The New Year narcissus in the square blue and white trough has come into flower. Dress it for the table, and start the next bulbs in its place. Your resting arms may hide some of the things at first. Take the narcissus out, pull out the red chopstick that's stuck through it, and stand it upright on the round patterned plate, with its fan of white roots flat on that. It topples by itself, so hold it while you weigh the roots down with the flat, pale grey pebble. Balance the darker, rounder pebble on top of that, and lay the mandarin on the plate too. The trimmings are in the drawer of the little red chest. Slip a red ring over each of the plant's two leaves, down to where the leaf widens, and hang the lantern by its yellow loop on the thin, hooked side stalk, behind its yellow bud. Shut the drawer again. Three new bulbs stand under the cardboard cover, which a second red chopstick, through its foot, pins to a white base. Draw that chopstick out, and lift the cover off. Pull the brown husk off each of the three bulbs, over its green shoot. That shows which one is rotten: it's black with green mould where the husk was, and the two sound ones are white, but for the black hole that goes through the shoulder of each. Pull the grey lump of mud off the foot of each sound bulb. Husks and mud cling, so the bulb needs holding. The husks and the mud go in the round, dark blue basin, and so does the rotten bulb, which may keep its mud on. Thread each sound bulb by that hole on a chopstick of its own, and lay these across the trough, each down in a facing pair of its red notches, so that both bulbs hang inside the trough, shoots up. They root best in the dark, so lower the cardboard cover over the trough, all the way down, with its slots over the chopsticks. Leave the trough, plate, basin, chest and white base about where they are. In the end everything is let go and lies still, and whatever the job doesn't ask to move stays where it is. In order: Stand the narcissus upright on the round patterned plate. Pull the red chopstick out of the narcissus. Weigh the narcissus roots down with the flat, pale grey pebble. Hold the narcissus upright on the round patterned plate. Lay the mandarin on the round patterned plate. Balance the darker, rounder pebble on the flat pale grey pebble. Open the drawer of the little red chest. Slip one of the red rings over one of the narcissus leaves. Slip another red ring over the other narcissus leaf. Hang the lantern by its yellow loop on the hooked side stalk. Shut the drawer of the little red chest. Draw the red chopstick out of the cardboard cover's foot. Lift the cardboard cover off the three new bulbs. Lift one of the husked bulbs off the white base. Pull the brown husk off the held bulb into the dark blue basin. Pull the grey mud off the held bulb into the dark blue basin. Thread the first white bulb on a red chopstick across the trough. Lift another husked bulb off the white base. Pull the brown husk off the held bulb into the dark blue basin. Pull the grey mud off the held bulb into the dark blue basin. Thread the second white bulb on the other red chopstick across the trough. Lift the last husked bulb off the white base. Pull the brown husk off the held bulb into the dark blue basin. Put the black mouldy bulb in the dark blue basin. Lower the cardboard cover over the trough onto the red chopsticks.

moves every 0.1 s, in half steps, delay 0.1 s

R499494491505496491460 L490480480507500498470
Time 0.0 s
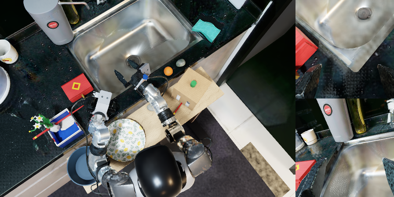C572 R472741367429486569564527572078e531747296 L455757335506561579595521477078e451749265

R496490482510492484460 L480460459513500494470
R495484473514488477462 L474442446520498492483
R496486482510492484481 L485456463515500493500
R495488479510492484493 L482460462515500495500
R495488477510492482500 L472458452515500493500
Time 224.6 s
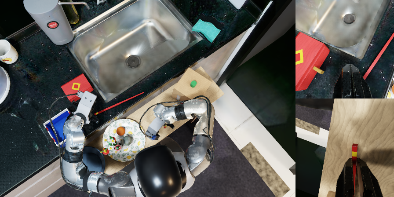C572 R524790311520597489422523558006e550722313 L450739326533556576587511453011e435730254

R457494453498500499495 L515414444530514468540
R461494459497500497495 L509416438527516471523
R471494473 L503428450524514479510
R471494475498500495495 L500434447521518482500
R471494475498500495495 L496438439519520483500
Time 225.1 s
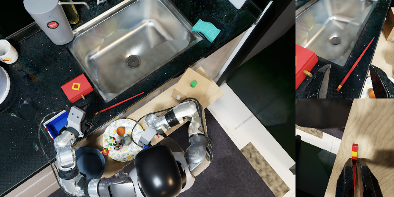C572 R517790302523596487423526558006e541726312 L451726314551535579584500446054e435733244

R469494472498500495495 L490442437519520483500
R468490472497500497495 L497456461514514490500
R463486466493500495495 L498470482510506497500
R469464472486502504495 L502484494
R477446481481504512495 L501488496
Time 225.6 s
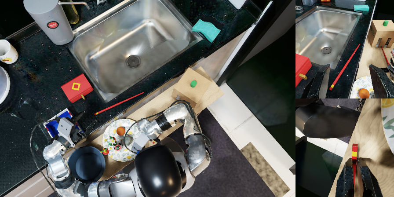C572 R511788294527594480424533556006e535726311 L450719306560525576579497439054e435733239

R479426488479510518495 L503490499
R474414483476514519495e522452516 L503492499
R477422488482516515495e515452512 L503492499
R476422490485518512495 L501492498
R472422490490518509495 L501494498
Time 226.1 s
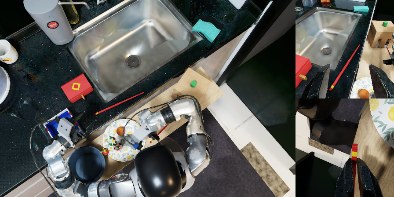C572 R508773293514593465429534562006e539719314 L450719306560525576579497439054e435733239

R467414497492522510495 L501494498
R475438498495514509495 L503492499
R472442507504512506495e484446498 L503492499
R462436517514512503495e470430494 L503492499
R457428521517516500495 L503492499
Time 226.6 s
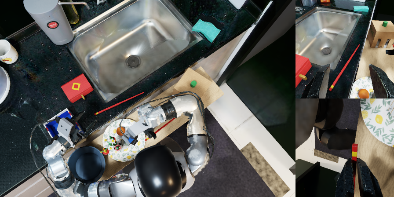C572 R503758294505594465436530570006e537710314 L450719306560525576579497439054e435733239

R470454513511512500495 L503492499
R467460527517508500495 L501494498
R460458541528506499495 L501494498
R459458545530504500495e464434470 L500494500
R464472560529502502495e475446474 L500496500
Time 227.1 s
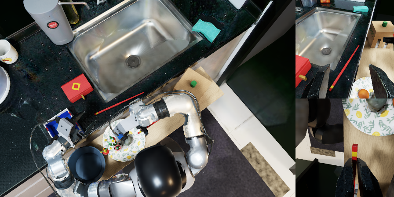C572 R495748301505598481441518579006e530699311 L450719306560525576579497439054e435733239

R469482565527500503495 L500496500
R468486574530498504495 L500496500
R468490580532496507495 L500496500
R470496585530496511495 L500496500
R469500589530496512495 L500496500
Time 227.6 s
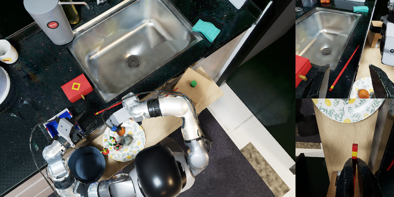C572 R490747317503600500440501580006e526694308 L450719306560525576579498439054e435732239

R475500565522496510495
R469506563519498511495
R460512565521500514495e478516497
R454516571522502516495e474520495
R464510555519502513495
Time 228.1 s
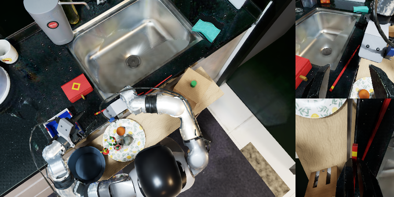C572 R483750329495599514440486578006e524697308 L450718306560525576579498439054e435732239

R470514543515504512495
R473516535513506511495
R475516534514506509495
R479510531514504509495
R483506526512504508495
